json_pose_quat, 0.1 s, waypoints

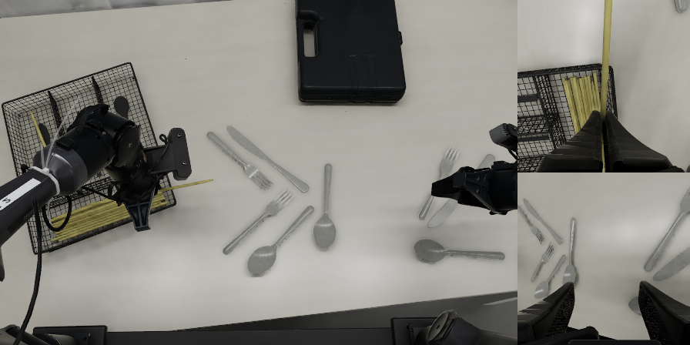R 234 -331 145, 24 49 -84, -5 -85 -52, 59. L 257 168 108, 1 -1 -100, -98 -18 -1, 4. Camera -2 0 849, 37 -3 -93, -3 -100 2
{"right": {"position": [0.234, -0.331, 0.145], "rotation": [0.264, -0.956, 0.056, -0.112], "gripper": 0.059}, "left": {"position": [0.257, 0.168, 0.108], "rotation": [0.001, 0.769, -0.639, 0.007], "gripper": 0.004}}

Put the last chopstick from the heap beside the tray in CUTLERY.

{"right": {"position": [0.235, -0.331, 0.146], "rotation": [0.263, -0.956, 0.058, -0.114], "gripper": 0.060}, "left": {"position": [0.256, 0.193, 0.108], "rotation": [0.001, 0.766, -0.643, 0.007], "gripper": 0.000}}
